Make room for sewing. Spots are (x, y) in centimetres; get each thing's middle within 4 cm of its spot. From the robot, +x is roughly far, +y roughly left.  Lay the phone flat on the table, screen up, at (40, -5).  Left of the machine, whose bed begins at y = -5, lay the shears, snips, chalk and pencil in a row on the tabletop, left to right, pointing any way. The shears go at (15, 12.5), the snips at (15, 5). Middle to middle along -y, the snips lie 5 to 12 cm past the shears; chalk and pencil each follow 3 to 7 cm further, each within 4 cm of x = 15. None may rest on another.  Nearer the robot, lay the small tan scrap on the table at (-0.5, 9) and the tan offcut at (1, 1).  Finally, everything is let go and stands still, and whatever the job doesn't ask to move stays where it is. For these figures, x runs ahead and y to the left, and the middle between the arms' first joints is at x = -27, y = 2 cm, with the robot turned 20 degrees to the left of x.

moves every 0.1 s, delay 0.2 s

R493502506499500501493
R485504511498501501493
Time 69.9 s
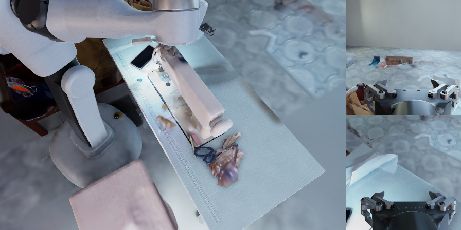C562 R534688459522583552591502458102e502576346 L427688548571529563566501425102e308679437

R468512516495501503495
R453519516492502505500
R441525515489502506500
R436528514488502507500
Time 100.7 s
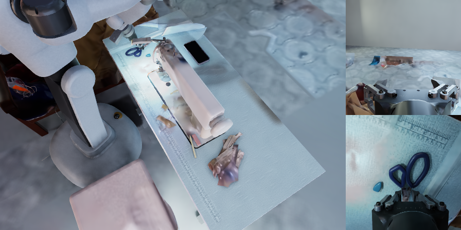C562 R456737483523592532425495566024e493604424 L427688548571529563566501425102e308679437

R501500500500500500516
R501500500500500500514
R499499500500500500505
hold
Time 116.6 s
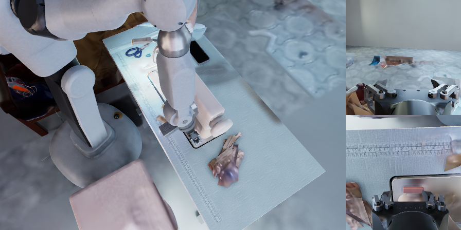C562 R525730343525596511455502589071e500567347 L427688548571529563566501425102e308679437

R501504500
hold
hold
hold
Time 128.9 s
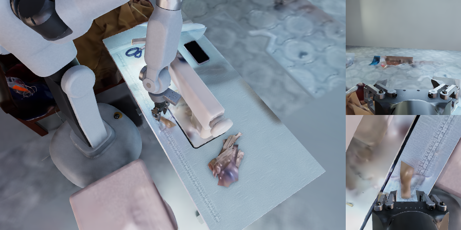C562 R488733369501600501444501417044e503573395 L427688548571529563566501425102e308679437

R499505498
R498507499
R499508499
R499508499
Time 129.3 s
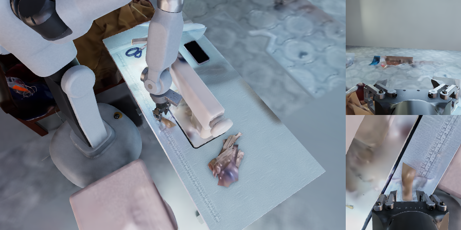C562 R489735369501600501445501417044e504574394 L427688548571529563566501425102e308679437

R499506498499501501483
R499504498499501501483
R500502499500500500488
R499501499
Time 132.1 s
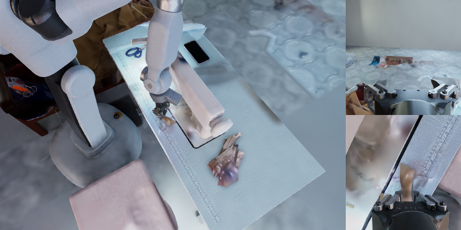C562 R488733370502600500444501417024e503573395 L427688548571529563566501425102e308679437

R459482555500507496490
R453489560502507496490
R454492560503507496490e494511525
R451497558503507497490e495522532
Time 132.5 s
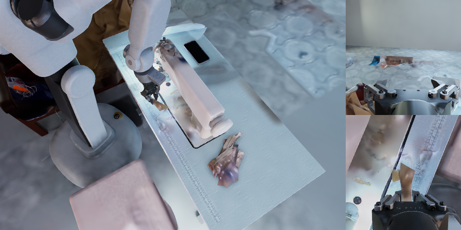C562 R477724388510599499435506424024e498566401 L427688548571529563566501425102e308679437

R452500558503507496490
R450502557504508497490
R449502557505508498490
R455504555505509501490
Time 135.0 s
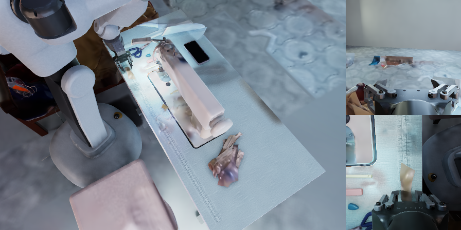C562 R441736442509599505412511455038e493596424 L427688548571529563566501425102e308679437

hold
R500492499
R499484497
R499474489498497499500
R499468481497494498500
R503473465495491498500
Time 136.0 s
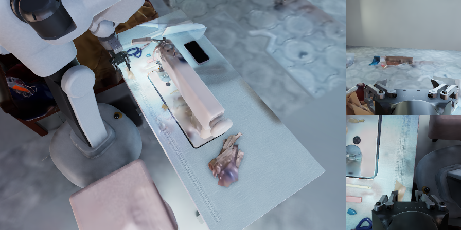C562 R443724425513599498419509442039e495584420 L427688548571529563566501425102e308679437

R542499448495492501500e499466486
R549499453496492500500
R554499456497492499500
R553501465498493499500
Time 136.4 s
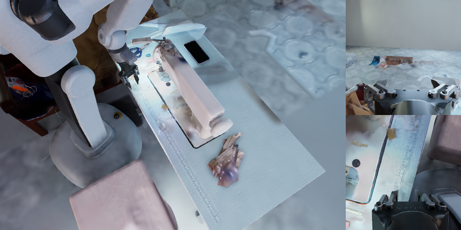C562 R457724405511599493429503430039e496574413 L427688548571529563566501425102e308679437

R554502472498494499500
R549505481499495499500e496489499
R544508485499496499500e498497502
R533512490499496499500
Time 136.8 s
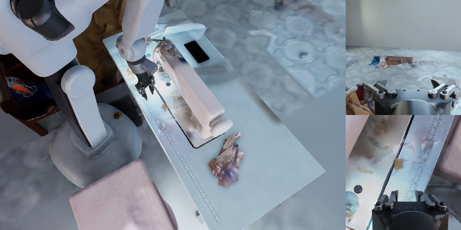C562 R475725391511599491437500422039e497567407 L427688548571529563566501425102e308679437

R526515492
R513515494
R507513496
R502508500
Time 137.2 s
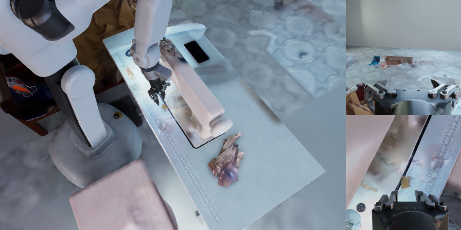C562 R487730387512599491441500420039e497568407 L427688548571529563566501425102e308679437

R501503502
R501500502
hold
hold
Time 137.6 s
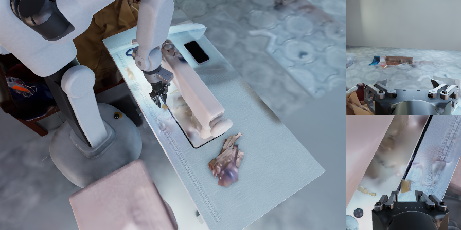C562 R488732387512599491440500420039e498571407 L427688548571529563566501425102e308679437

hold
R502503501
R503506500
R503508498
R502507498
R502505499
R501506499
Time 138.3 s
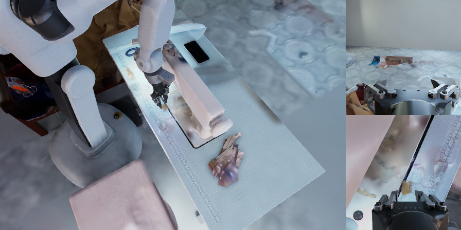C562 R489734386513599491440500420039e499573407 L427688548571529563566501425102e308679437

R500507500
R499506500
R500503500500500500486
R500502500500501500486
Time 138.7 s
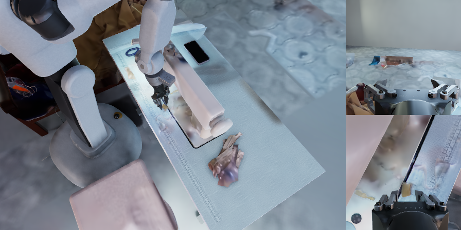C562 R490737386512599491441500420039e499575407 L427688548571529563566501425102e308679437

R500502500500501500489
hold
R498501498
R498501498
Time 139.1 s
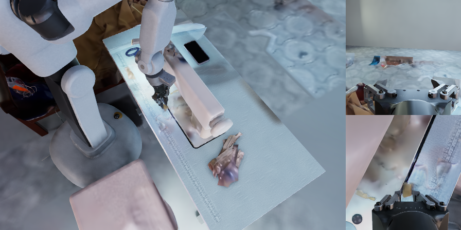C562 R490737386513599491440501420025e500576407 L427688548571529563566501425102e308679437

R498501498
R498501498
R498501498
R498501498
R498501498500500500476
R498501498500500500476
R498501498500500501479
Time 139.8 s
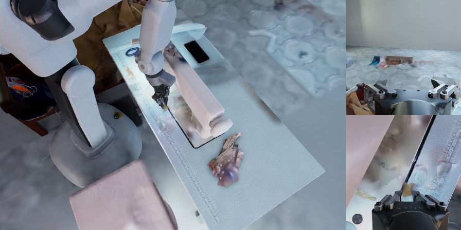C562 R490737386513599491440501420023e500576407 L427688548571529563566501425102e308679437

R498501498499500501479
R498501498499500501479
R498501498
R498501497
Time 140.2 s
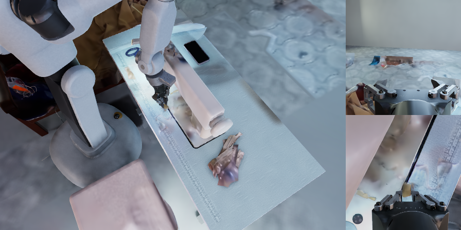C562 R491737387513599492440501420021e500576407 L427688548571529563566501425102e308679437

R498501497
R498501498
R498501498
R498501498
R498501498
R498501498
R496492499
R493484501500501500490
R481477509502505498490
R470475515503508497490
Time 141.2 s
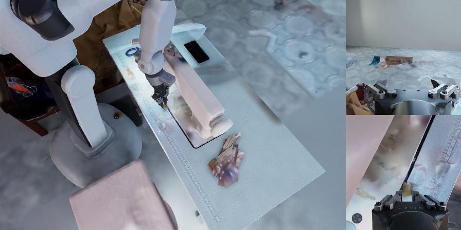C562 R490735386512599491440500420021e499574407 L427688548571529563566501425102e308679437

R452484526505511496490
R444492533507514495490
R436499539507514498490
R439500542507515498490e499540524
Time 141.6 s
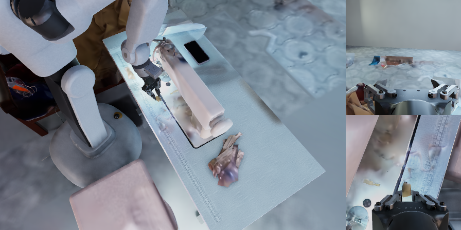C562 R479728394520598494430510430021e499572406 L427688548571529563566501425102e308679437

R446501549507515499490e491536534
R449501552506514500490
R457501558505515501490
R458501560504515504490
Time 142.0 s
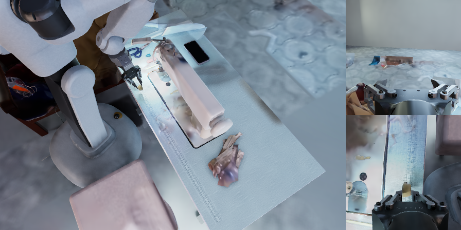C562 R458727411523597497416519449021e499586413 L427688548571529563566501425102e308679437

R464500562503517506490
R468500562501518508490
R473500559499517510490
R475499556498516510490
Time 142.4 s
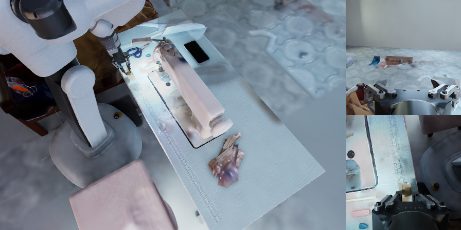C562 R442727433516599495405514472021e494592422 L427688548571529563566501425102e308679437

R480504546497515509490
R481509540496513508490
R487517526496509506490
R491522519498506504490
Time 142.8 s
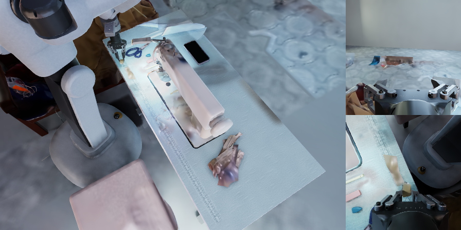C562 R432728452501599488400500493021e491595426 L427688548571529563566501425102e308679437

R495520506499503502490
R497516501e493506507
R498508499e495500506
R501503499
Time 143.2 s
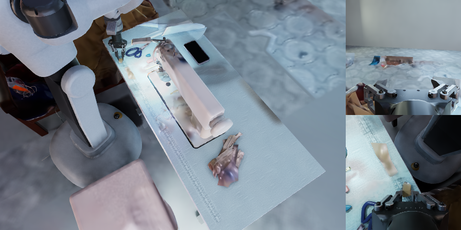C562 R429735458495599486400495501021e489602430 L427688548571529563566501425102e308679437

hold
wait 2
R500500501500500500516
R500500501500500500516
R500500500500500500514
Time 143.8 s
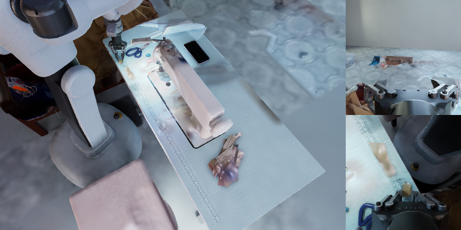C562 R429737458495599486400495501022e488602431 L427688548571529563566501425102e308679437

hold
hold
hold
hold
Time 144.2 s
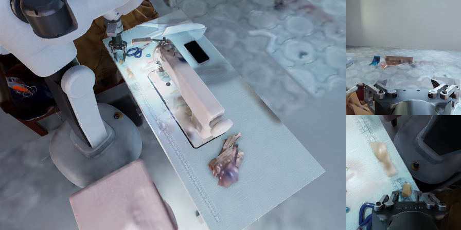C562 R429737458495599486400495501036e488601431 L427688548571529563566501425102e308679437

R500490500
R500481501
R501467504
R501459504
R501461505
R501467504
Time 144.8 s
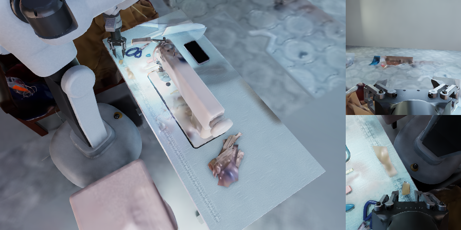C562 R429728458495599485400495501036e489596430 L427688548571529563566501425102e308679437

R501477502
R500483502
R500491500
R500496501e503503496
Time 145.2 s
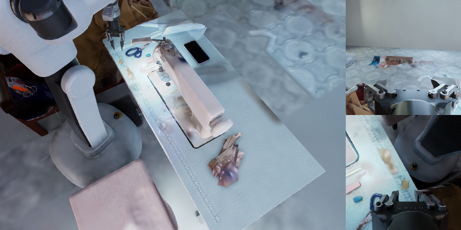C562 R430716459495599486400495501036e490587427 L427688548571529563566501425102e308679437

Re503506497
R497501499
R498501499
hold
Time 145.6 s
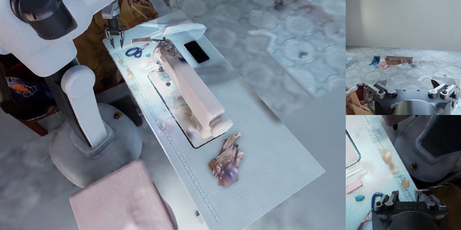C562 R430715460495599486400495501036e490586426 L427688548571529563566501425102e308679437

hold
hold
hold
hold
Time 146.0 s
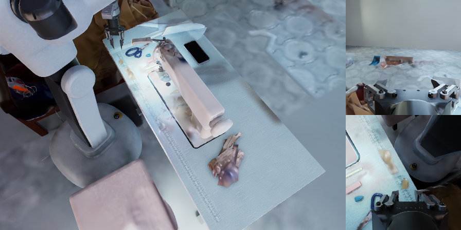C562 R430715460495599486400495501036e490586426 L427688548571529563566501425102e308679437

hold
hold
hold
hold
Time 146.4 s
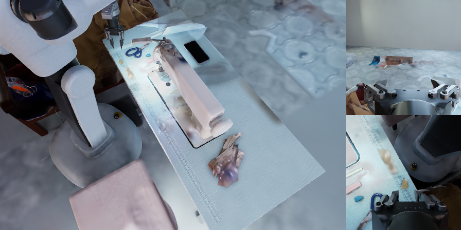C562 R430715460495599486400495501036e490587426 L427688548571529563566501425102e308679437

hold
hold
hold
hold
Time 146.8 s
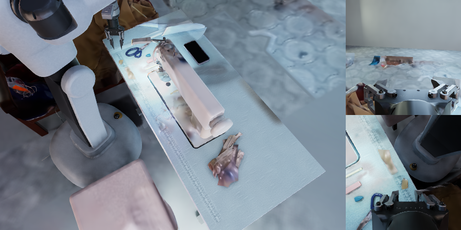C562 R430715460495599486400495501036e490587426 L427688548571529563566501425102e308679437

done
